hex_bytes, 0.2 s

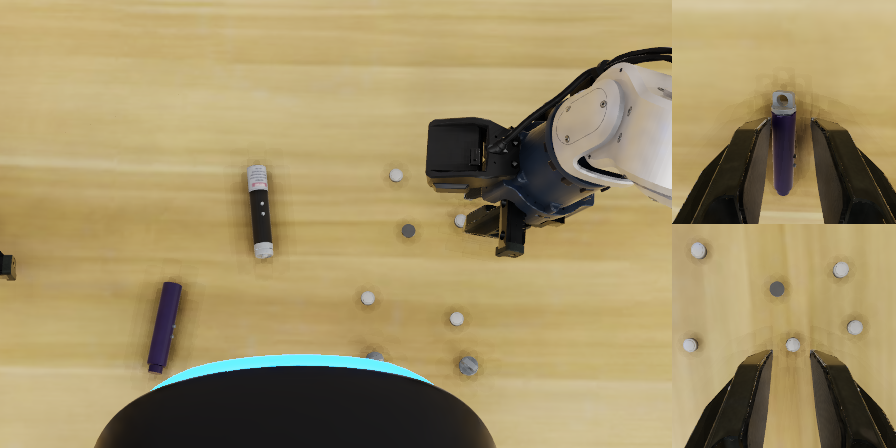R 101 810 263, -38 93 2, 8 2 100, 20. L -231 824 217, 0 100 -4, -100 0 0, 21. Camera 842, 1 95 30, 100 -1 0

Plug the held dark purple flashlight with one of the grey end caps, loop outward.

800800800800800800C488DC7FD810800800800C0A
